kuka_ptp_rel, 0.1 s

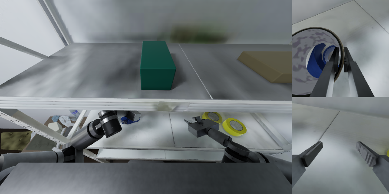R joints 108 -53 20 121 -19 -63 -113, 412 -309 94, 78 24 -58, 29 -96 0, 61. L joints -106 -105 156 -102 14 89 -33, 464 71 121, 55 -35 -76, -53 -84 1, 8. Torso joints 75. Base. Camera 81 0 686, 68 0 -73, 0 -100 0

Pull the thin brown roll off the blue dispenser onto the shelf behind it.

R: GRIP(61.0)
L: PTP_REL {A1 0.42, A2 0.47, A3 0.00, A4 -1.00, A5 0.54, A6 0.60, A7 -0.30}
L: GRIP(0.0)
SET_base({forward 0.0, left -0.7, turn_left -0.56})
